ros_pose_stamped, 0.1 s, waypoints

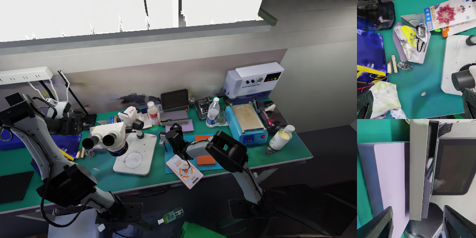R 425 38 66, 94 7 -35, 34 8 94, 57. L 273 482 315, 49 2 -87, 1 -100 -2, 98. Camera -129 21 862, 62 0 -78, -3 -100 -2
right_pose: {position: {x: 0.4255, y: 0.0381, z: 0.0658}, orientation: {x: 0.541, y: 0.617, z: 0.407, w: 0.402}}
right_gripper: {position: 0.0572}
left_pose: {position: {x: 0.2733, y: 0.4816, z: 0.3154}, orientation: {x: -0.968, y: -0.004, z: -0.252, w: 0.011}}
left_gripper: {position: 0.0981}

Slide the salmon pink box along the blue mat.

right_pose: {position: {x: 0.4271, y: 0.0404, z: 0.0686}, orientation: {x: 0.543, y: 0.609, z: 0.419, w: 0.399}}
right_gripper: {position: 0.0576}
left_pose: {position: {x: 0.2732, y: 0.4815, z: 0.3155}, orientation: {x: -0.968, y: -0.004, z: -0.252, w: 0.010}}
left_gripper: {position: 0.0982}
